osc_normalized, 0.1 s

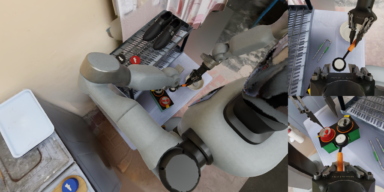R 240 -245 147, 4 66 -75, 83 -44 -35, 17. L 282 -147 212, 7 -41 -91, -99 -16 0, 50. Camera 88 256 1091, 27 -21 -94, -62 -79 0

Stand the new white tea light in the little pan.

[0.000, 0.000, 0.000, 0.000, 0.000, 0.000, 1.00, 0.002, -0.001, 0.016, 0.000, 0.000, 0.000, 0.01]
